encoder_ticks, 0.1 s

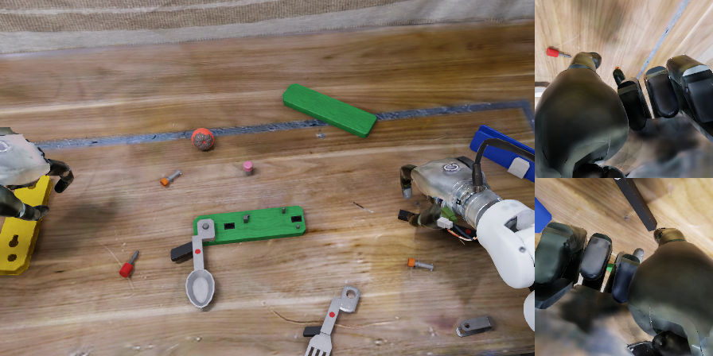R joints -62 -45 -2 -126 -51 -18 36, 507 -270 57, 22 13 -97, -97 14 -20, 25, tips -9 -142 244, -9 -175 244, 5 -144 145, 30 -140 147, 46 -147 132. L joints -24 80 93 -85 33 -39 7, 553 289 140, 15 -8 -98, 80 -57 17, 25, tips -45 147 233, -44 181 231, -22 150 141, 1 149 140, 15 160 128. Camera 29 42 881, 57 -9 -82, -15 -99 0
1345,1540,2025,615,1470,1845,2460,25,-9,-142,244,-9,-175,244,5,-144,145,30,-140,147,46,-147,132,1771,2959,3101,1079,2418,1602,2127,25,-45,147,233,-44,181,231,-22,150,141,1,149,140,15,160,128

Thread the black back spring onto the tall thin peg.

1320,1554,2060,602,1482,1805,2486,24,-9,-142,244,-9,-175,244,5,-144,145,30,-140,147,46,-147,132,1771,2959,3101,1079,2418,1602,2127,27,-45,148,233,-44,180,231,-22,150,141,1,149,140,15,160,128
